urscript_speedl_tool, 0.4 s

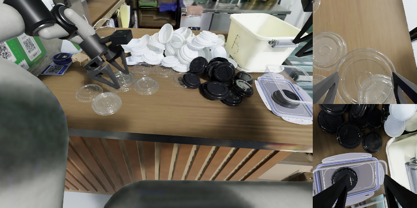R 390 188 404, -29 88 38, 23 -32 92, 48. L -104 279 380, 55 82 -15, -22 -3 -98, 73. Base. Camera 373, 0 72 70, 100 -1 0

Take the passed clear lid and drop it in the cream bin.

speedl(in_tool([0.105, 0.030, 0.013, -0.32, 0.39, -0.52]), a=5) # right
rq_move(119) # right
speedl(in_tool([0.096, -0.071, 0.014, 0.00, 0.13, -0.03]), a=5) # left
rq_move(55) # left
set_base([0.000, 0.000, 0.000])
